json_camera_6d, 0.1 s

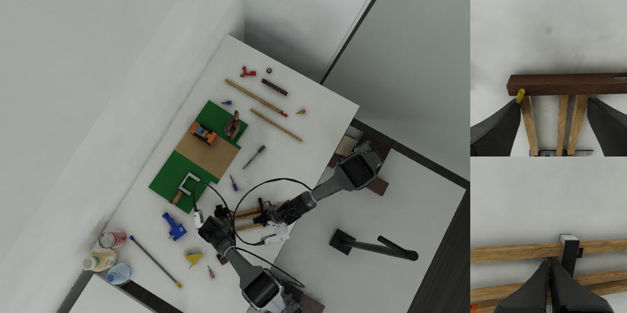R 119 222 1410, -23 21 95, -95 19 -27, 0. L -24 247 1397, 23 10 97, -21 -97 15, 65. Camera 1440, 0 -17 -99
{"right": {"position": [0.119, 0.222, 1.410], "rotation": [0.234, 0.960, -0.151, -0.945, 0.189, -0.267], "gripper": 0.000}, "left": {"position": [-0.024, 0.247, 1.397], "rotation": [-0.950, 0.238, 0.202, -0.210, -0.966, 0.153], "gripper": 0.065}}

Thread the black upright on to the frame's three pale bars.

{"right": {"position": [0.115, 0.221, 1.406], "rotation": [0.227, 0.961, -0.159, -0.945, 0.178, -0.276], "gripper": 0.000}, "left": {"position": [-0.024, 0.247, 1.397], "rotation": [-0.949, 0.240, 0.202, -0.212, -0.965, 0.153], "gripper": 0.025}}
